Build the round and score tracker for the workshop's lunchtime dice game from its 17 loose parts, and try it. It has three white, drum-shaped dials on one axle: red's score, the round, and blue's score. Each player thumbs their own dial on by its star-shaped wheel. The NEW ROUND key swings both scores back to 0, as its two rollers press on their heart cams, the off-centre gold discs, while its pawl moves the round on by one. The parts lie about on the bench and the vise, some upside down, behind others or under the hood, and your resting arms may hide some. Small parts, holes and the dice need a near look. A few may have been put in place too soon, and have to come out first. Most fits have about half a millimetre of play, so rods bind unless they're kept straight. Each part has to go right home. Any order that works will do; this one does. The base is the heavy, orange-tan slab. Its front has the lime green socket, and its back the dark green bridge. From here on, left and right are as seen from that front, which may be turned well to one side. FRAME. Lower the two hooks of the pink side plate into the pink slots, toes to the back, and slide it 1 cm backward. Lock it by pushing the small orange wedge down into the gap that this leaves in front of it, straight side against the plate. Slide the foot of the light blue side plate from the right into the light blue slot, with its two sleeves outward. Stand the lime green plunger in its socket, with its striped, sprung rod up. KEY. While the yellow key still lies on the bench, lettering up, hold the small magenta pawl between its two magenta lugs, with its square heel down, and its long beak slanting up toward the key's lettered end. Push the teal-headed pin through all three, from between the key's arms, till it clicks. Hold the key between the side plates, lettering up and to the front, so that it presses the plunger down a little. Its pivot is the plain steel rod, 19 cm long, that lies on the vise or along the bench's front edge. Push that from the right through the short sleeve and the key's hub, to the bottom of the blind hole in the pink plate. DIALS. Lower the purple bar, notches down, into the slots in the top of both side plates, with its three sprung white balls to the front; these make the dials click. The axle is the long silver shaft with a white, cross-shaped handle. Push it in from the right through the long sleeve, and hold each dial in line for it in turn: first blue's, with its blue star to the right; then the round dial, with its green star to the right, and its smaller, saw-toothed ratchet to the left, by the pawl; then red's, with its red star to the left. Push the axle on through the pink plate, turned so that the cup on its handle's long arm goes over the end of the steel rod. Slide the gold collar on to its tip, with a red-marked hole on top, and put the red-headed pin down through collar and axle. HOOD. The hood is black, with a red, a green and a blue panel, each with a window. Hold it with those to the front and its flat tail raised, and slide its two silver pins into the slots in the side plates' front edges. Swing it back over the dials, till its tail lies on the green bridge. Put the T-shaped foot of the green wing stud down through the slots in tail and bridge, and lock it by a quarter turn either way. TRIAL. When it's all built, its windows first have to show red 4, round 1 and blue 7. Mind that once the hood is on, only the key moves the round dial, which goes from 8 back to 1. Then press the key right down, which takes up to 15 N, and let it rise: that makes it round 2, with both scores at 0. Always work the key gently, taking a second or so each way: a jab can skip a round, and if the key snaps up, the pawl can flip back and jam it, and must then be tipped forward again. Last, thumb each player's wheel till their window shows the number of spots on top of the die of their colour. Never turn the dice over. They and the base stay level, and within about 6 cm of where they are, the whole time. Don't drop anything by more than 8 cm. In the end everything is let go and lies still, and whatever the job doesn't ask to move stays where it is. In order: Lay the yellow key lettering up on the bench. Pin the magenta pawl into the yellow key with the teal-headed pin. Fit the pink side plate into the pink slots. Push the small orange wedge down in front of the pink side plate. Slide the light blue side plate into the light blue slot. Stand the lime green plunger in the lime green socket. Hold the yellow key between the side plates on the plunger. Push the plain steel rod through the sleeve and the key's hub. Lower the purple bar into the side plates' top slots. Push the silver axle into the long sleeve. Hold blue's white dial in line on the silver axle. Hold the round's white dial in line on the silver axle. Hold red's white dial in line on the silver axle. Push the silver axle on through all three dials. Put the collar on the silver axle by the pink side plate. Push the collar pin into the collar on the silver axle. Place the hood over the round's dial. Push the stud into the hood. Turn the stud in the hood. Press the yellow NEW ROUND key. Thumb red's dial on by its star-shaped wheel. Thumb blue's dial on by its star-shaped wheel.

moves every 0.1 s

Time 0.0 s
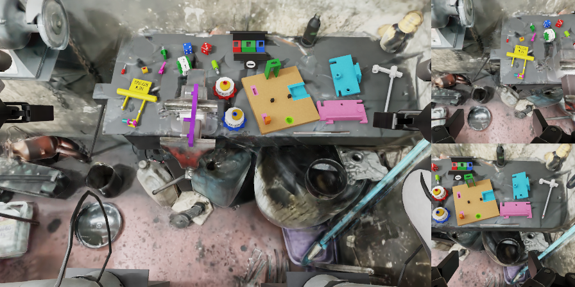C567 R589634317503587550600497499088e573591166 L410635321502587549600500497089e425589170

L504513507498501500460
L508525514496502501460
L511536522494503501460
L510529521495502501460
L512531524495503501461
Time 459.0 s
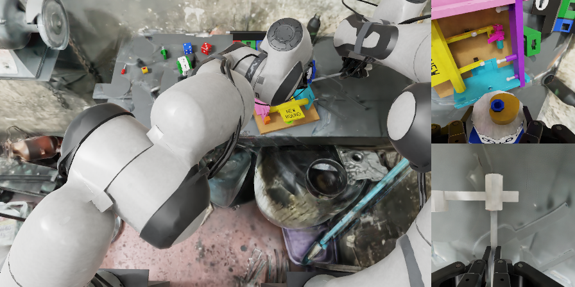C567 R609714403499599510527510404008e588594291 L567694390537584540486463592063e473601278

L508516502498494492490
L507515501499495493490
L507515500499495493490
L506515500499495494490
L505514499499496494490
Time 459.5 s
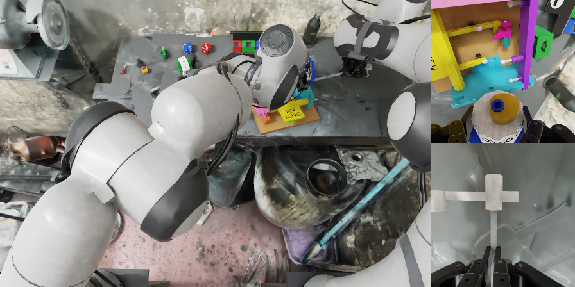C567 R609714403499599510527510404008e588594291 L568698391541582539478467592063e473604281

L504512499499497496490
L503509499500498498490
L502507499
L503505498
L503505498
L503505498
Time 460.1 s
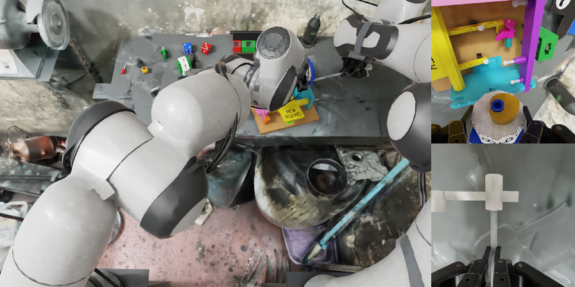C567 R609714403499599510527510404008e588594291 L568699391542582539476468592063e473604281

L503506498
L502505498
L502503498
hold
hold
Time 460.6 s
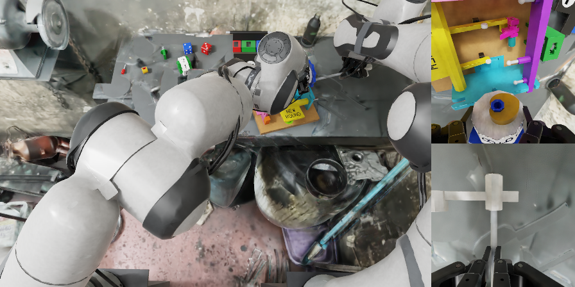C567 R609714403499599510527510404008e588594291 L569701390543581540475468591063e473605281

L498499500
L498499501
L497499501
L498499500
hold
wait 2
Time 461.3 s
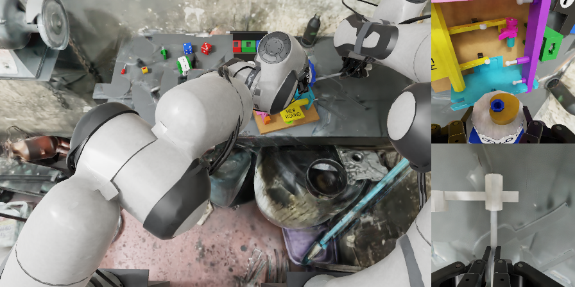C567 R609714403499599510527510404008e588594291 L569701390542581540475468591063e473605281

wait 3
L498502499
L497504499500500499490
L496506498
L495508498
L496510498
L497511499
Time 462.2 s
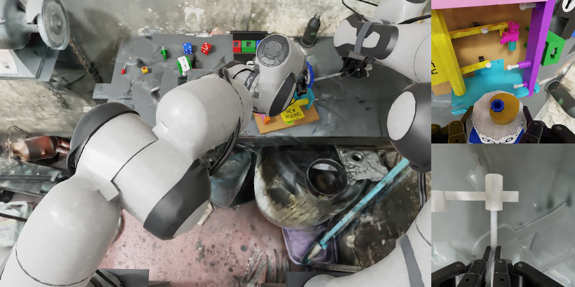C567 R609714403499599510527510404008e588594291 L568702390542581541474467591063e474605281

L499510499
L500510500
L501512500
L501511501
L502513501
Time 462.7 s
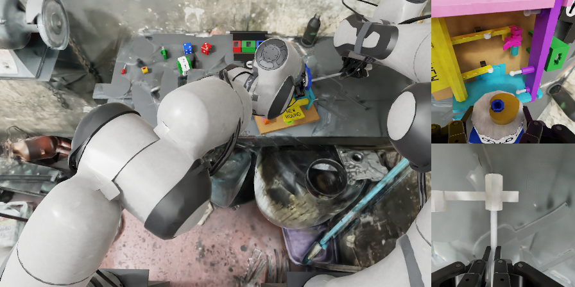C567 R609714403499599510527510404008e588594291 L567705390541581541474468591063e474606282

L502513501
L502512501
L502509501500502498490
L503506502500502498490
L503504502500502498490
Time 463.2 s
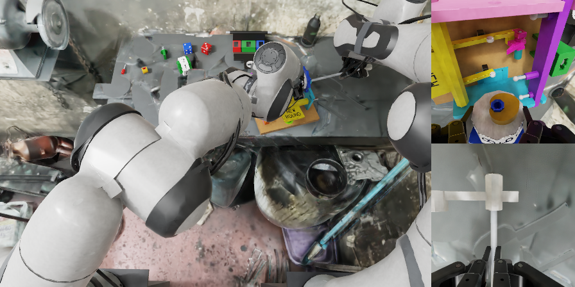C567 R609714403499599510527510404008e588594291 L567707389541581541474468591063e474607282

L503503502
L503503502
L502503502
L502503502
L502501502
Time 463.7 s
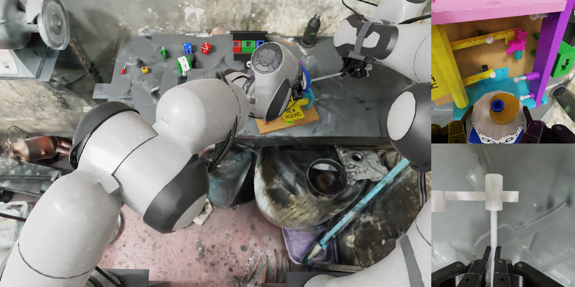C567 R609714403499599510527510404008e588594291 L567708389543581540475468591063e473608284

L502500501
L502499501
L502499501
hold
hold
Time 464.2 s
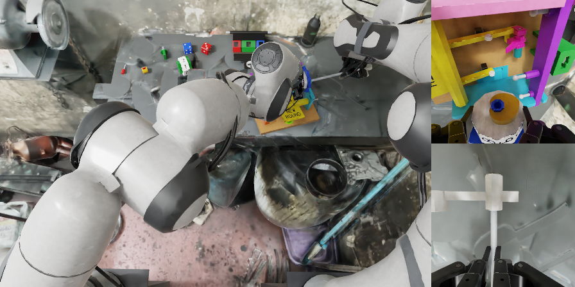C567 R609714403499599510527510404008e588594291 L568708390544581540475468591063e473608284

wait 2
L499503500
L499506500
L499509500
L499510500
L500507500
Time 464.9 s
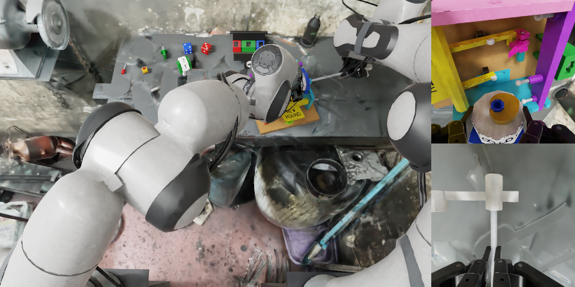C567 R609714403499599510527510404008e588594291 L567711390543581540475468592063e473609284

L501506501
L501506501
L501507502
L501508502
L501508502
